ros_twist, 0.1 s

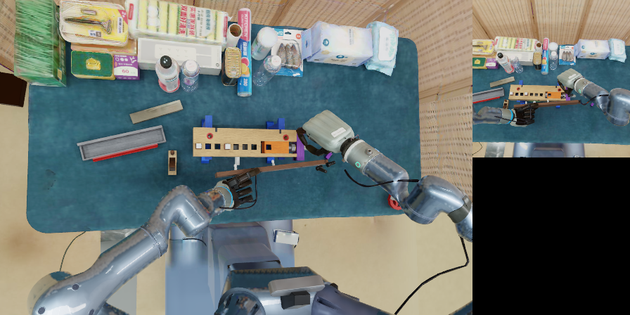R 409 -86 252, -41 23 -88, 81 54 -23, 0, tips -13 101 103, -34 106 135, -40 78 98, -55 78 85, -68 79 71. L 343 46 217, 59 -80 -11, -13 4 -99, 34, tips -6 96 119, 12 123 147, 17 79 86, 33 80 75, 51 81 70. Camera 352 246 948, 4 -20 -98, -1 -98 20

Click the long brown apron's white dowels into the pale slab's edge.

right_twist: {linear: {x: 0.048, y: 0.212, z: -0.064}, angular: {x: 0.34, y: -0.28, z: 0.91}}
right_gripper: {position: 0.000}
right_thumb: {thumb_x: 0.000, thumb_y: 0.000, thumb_z: 0.000}
right_index: {index_x: 0.000, index_y: 0.000, index_z: 0.000}
right_middle: {middle_x: 0.000, middle_y: 0.000, middle_z: 0.000}
right_ring: {ring_x: 0.000, ring_y: 0.000, ring_z: 0.000}
right_little: {little_x: 0.000, little_y: 0.000, little_z: 0.000}
left_twist: {linear: {x: 0.009, y: 0.124, z: -0.163}, angular: {x: -0.05, y: -0.34, z: -0.27}}
left_gripper: {position: 0.000}
left_thumb: {thumb_x: 0.000, thumb_y: 0.000, thumb_z: 0.000}
left_index: {index_x: 0.000, index_y: 0.000, index_z: 0.000}
left_middle: {middle_x: 0.000, middle_y: 0.000, middle_z: 0.000}
left_ring: {ring_x: 0.000, ring_y: 0.000, ring_z: 0.000}
left_little: {little_x: 0.000, little_y: 0.000, little_z: 0.000}
